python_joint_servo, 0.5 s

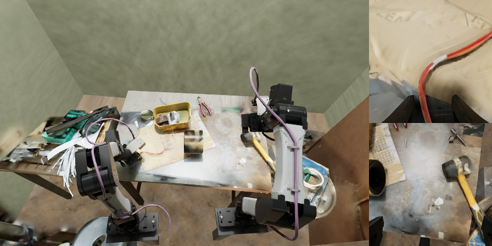R joints -13 74 90 -78 -6 -11, 275 -277 311, 48 0 -88, -2 -100 -1, 90. L joints 14 99 43 -21 25 55, 310 236 18, 31 -36 -88, -69 -72 5, 34. Camera -132 20 933, 57 -3 -82, -6 -100 0
right.servo_j([-0.232, 1.293, 1.573, -1.367, -0.105, -0.189])
right.gripper.move(0.090)
left.servo_j([0.251, 1.720, 0.753, -0.364, 0.438, 0.953])
left.gripper.move(0.034)

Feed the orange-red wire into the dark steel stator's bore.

left.servo_j([0.237, 1.743, 0.746, -0.302, 0.409, 0.924])
